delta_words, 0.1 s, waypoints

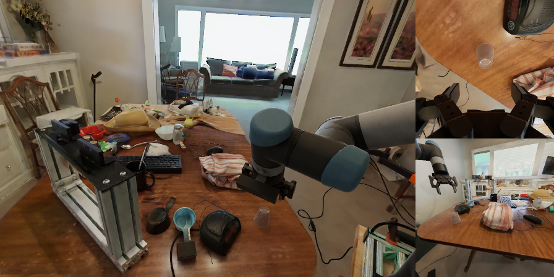R 203 381 461, 27 87 42, -84 0 55, 74. Camera 563, 3 44 90, 100 -8 0

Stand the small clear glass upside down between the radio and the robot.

done
